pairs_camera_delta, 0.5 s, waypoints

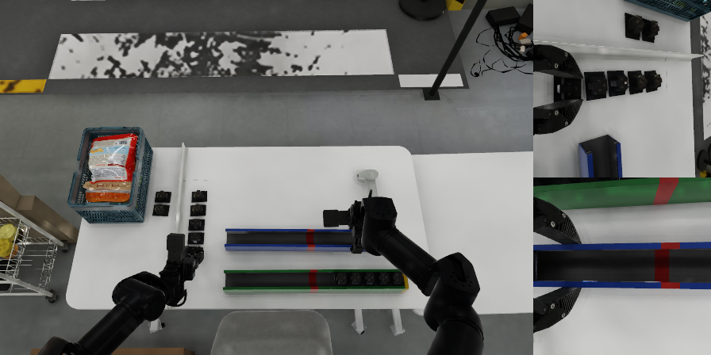R 287 206 1371, 1 45 90, 1 -90 45, 62. L -242 240 1357, 7 -20 98, 100 7 -5, 32. Camera 1362, -1 -45 -90

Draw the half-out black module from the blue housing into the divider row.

R: position x=-1 y=+0 z=+0 rotation rx=+0.0 ry=-0.1 rz=-0.2 grip=-41 | L: position x=-1 y=+1 z=+12 rotation rx=-0.1 ry=-2.6 rz=-4.7 grip=-32
